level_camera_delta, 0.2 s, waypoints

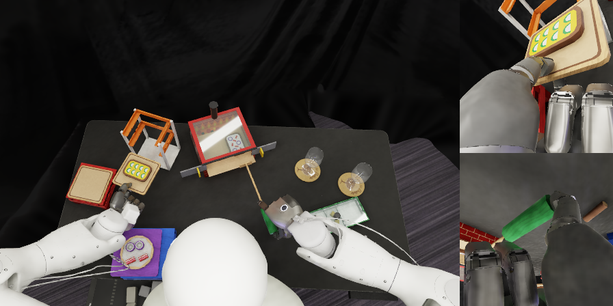R 126 1034 300, -2 99 14, 33 14 -93, 80, tips -59 -53 202, -59 -148 199, -28 -76 99, -8 -78 93, 10 -84 81. L -336 1039 420, 25 7 97, 3 100 -8, 4, tips -38 93 193, -37 104 193, -19 77 101, 2 79 94, 20 86 84. Camera 1165, -1 89 46, 100 1 0

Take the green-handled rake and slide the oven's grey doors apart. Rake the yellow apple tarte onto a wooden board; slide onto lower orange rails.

R500500500500500500457t500500500i500500500r500500500 L486505505500496500496t500500500i500500500
